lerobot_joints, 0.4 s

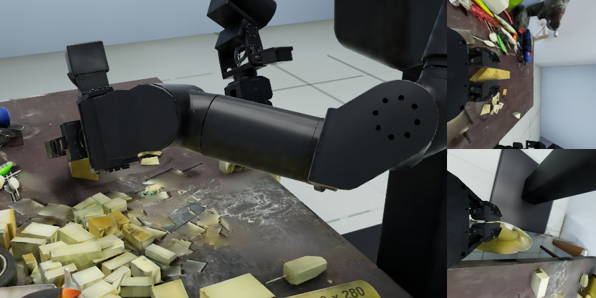R joints 76 -63 -12 -133 23 -1 35, 64 -224 -66, 0 51 -86, 97 21 12, 5. L joints -38 15 -52 -84 14 25 -48, 437 -173 57, 1 -89 -46, -100 -1 0, 30. Camera 598 722 468, -39 -82 -43, -90 43 0
{"right_j1.pos": 75.8, "right_j2.pos": -62.6, "right_j3.pos": -12.3, "right_j4.pos": -132.6, "right_j5.pos": 23.5, "right_j6.pos": -1.0, "right_j7.pos": 34.6, "right_grip.pos": 6, "left_j1.pos": -37.6, "left_j2.pos": 14.7, "left_j3.pos": -52.2, "left_j4.pos": -84.4, "left_j5.pos": 14.2, "left_j6.pos": 24.9, "left_j7.pos": -47.6, "left_grip.pos": 37}

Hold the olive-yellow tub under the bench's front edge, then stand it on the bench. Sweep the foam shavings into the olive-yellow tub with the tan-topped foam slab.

{"right_j1.pos": 73.4, "right_j2.pos": -63.6, "right_j3.pos": -11.6, "right_j4.pos": -132.5, "right_j5.pos": 22.1, "right_j6.pos": 0.0, "right_j7.pos": 35.6, "right_grip.pos": 0, "left_j1.pos": -37.7, "left_j2.pos": 14.7, "left_j3.pos": -52.7, "left_j4.pos": -83.4, "left_j5.pos": 14.2, "left_j6.pos": 24.0, "left_j7.pos": -47.3, "left_grip.pos": 18}
